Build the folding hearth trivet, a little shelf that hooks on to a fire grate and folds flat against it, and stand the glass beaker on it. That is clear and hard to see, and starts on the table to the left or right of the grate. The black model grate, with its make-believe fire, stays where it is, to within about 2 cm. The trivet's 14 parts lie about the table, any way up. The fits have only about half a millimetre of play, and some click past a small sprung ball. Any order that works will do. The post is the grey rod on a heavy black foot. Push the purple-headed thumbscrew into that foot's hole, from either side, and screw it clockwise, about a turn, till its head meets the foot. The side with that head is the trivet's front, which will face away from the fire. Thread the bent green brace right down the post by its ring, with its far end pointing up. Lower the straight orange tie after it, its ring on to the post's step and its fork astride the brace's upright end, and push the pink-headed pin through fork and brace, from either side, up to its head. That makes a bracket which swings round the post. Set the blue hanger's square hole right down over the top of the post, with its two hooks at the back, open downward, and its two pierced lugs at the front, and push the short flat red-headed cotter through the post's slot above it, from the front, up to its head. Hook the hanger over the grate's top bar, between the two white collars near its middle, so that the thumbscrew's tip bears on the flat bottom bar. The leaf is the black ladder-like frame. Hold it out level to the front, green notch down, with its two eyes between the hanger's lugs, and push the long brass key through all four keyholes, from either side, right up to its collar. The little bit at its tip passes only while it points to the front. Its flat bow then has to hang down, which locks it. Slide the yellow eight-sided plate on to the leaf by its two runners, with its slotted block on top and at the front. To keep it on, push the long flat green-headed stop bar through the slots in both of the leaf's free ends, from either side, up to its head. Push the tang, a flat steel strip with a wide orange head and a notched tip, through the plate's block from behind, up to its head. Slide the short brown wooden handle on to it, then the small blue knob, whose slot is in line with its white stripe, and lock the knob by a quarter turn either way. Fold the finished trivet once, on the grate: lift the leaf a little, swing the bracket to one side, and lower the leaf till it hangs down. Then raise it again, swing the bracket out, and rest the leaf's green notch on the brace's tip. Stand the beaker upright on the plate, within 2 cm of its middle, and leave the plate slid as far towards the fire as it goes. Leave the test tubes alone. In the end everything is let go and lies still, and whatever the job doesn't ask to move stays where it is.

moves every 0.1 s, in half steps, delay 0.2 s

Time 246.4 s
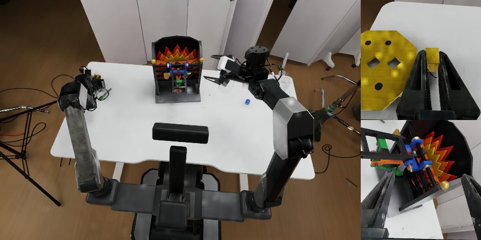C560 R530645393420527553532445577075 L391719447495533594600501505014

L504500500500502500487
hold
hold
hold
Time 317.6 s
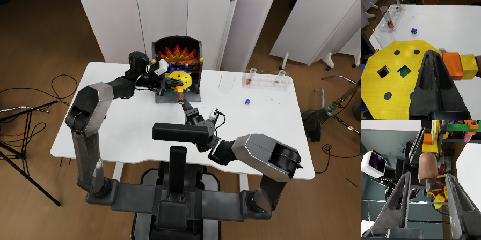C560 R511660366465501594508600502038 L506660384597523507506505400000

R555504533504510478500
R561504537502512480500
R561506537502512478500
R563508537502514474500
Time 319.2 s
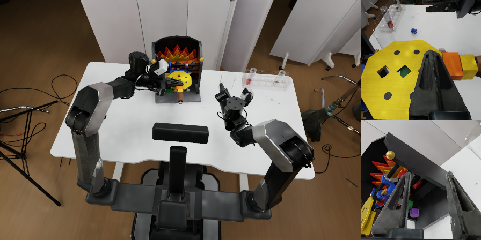C560 R551670389498514599564576491038 L506660384597523507506505400000

R548534520492510479500
R548538518492510479500
R552544519492510475500
R548544518490510479500
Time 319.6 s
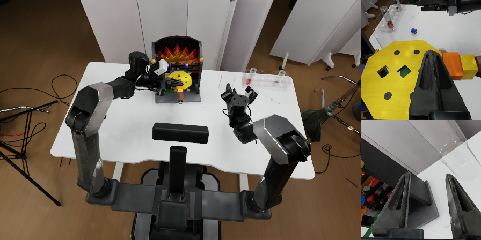C560 R562676394508518598576563483038 L506660384597523507506505400000

R546550516488510479500
R546550516488510477500
R541548514488510479500
R541554512488508479500
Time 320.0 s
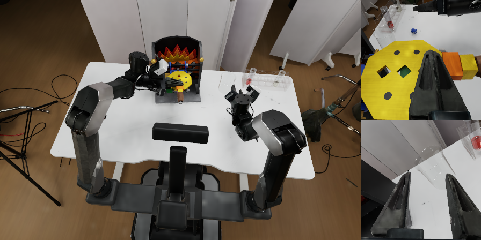C560 R570683398516522596583550475038 L506660384597523507506505400000

R543556512488508477500
R541558510486508479500
R537562507486508479500
R537564505486508479500
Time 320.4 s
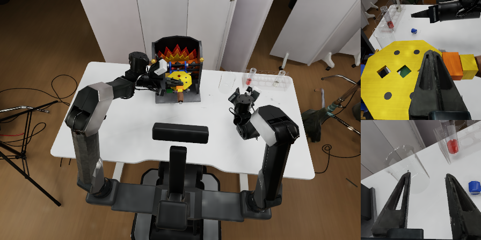C560 R577693400525526593588535467038 L506660384597523507506505400000

R534566503484508481500
R532566501484506481500
R528560500486506481500
R524556498488506483500
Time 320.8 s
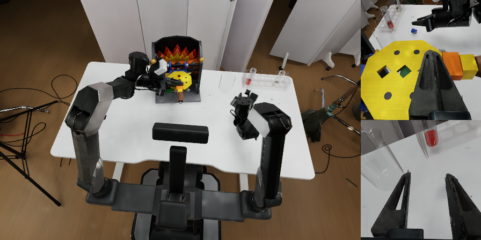C560 R585706402534530589590518460038 L506660384597523507506505400000

R518546498489504487500
R510528497493502493500
R510520497495502494500
R508520497495502494500
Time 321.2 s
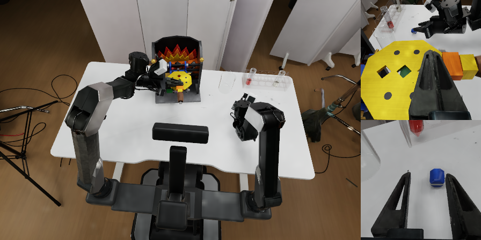C560 R588713402539533586590508456038 L506660384597523507506505400000

R508524497495502494500
R506520497495500494500
R506516497495500494500
R506514495497502494500
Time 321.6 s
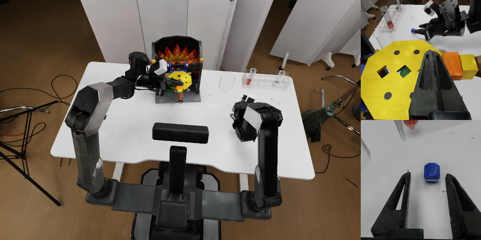C560 R589717402541533585590504456038 L506660384597523507506505400000

R506516495497502494500
R504518496496500496500
R502510498
hold
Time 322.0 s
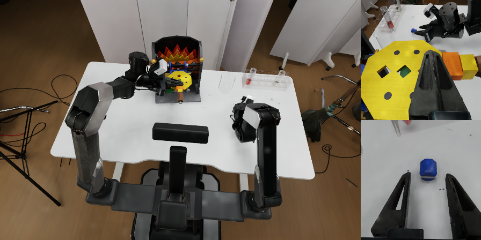C560 R590720402542534584589501455038 L506660384597523507506505400000

hold
hold
R503506508500502498500
R505510516
R506514520
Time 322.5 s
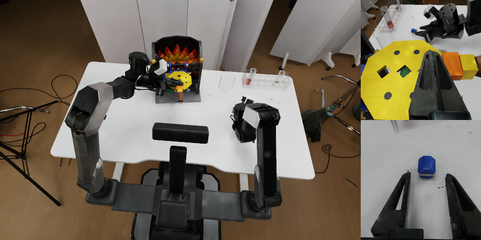C560 R591720402543533584589500454038 L506660384597523507506505400000

R505512514500502498500
R505508512
R505506514
R505504514
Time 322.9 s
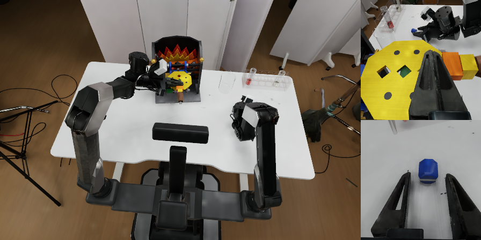C560 R592722405544533583588499453038 L506660384597523507506505400000

R505506514
R503506512
R503504508
hold
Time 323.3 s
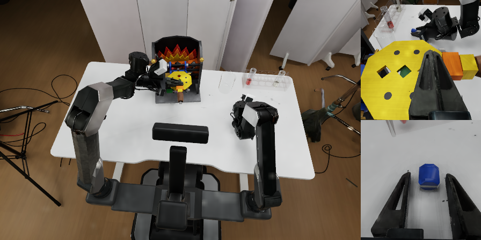C560 R593723407545533583588499453038 L506660384597523507506505400000

R500502500500500502461
R500502500500500502461
R500502500500500500476
R500502500500500500479
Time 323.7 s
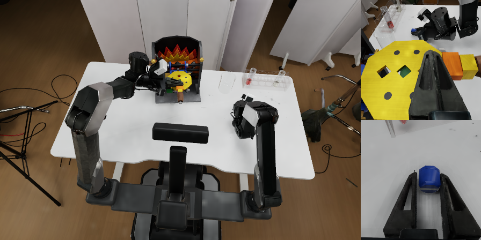C560 R593723408545533583588500453022 L506660384597523507506505400000

R500502500500500500479
R500500500500500500479
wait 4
R487478491500498500490
R475456484500496502490
R455448472500492502490
R443444467504490500490
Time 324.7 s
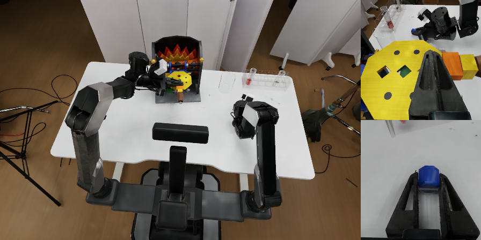C560 R591720406543534583589500454022 L506660384597523507506505400000

R439454463502488500490
R439458463500488500490
R439454463502490500490
R439454463502490500490
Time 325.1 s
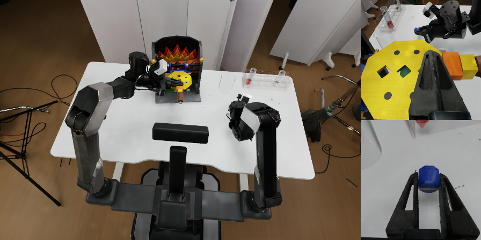C560 R581713400538534586591500459022 L506660384597523507506505400000

R439456463502488500490
R439454463502488500490
R438454461502488500490
R426446456502486502490
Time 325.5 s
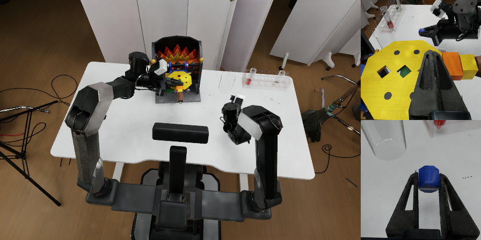C560 R569705393532534589594499466022 L506660384597523507506505400000

R415438451502484502490
R420438455504484502490
R428442462506486501490
R437450463504488502490
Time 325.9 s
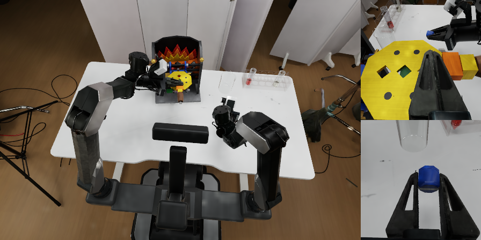C560 R556697385525534591596499474022 L506660384597523507506505400000

R437452463502488502490
R439450463502488502490
R439450463504488502490
R437450463504488504490
